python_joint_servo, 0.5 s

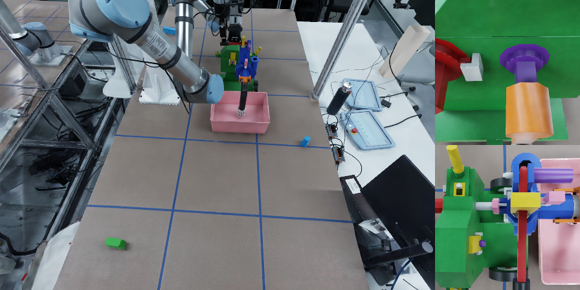R joints 36 -27 116 -138 109 65, 394 -41 395, 9 1 -100, -2 -100 -2, 45. L joints -43 -112 -98 -132 -132 14, 449 169 163, -1 -50 -87, -100 3 0, 18. Camera 420 -1132 1012, -3 57 -82, 100 5 0
right.servo_j([0.626, -0.470, 2.032, -2.402, 1.905, 1.140])
right.gripper.move(0.045)
left.servo_j([-0.754, -1.957, -1.712, -2.296, -2.298, 0.246])
left.gripper.move(0.018)

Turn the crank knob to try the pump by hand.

left.servo_j([-0.728, -1.917, -1.778, -2.277, -2.273, 0.235])
left.gripper.move(0.000)
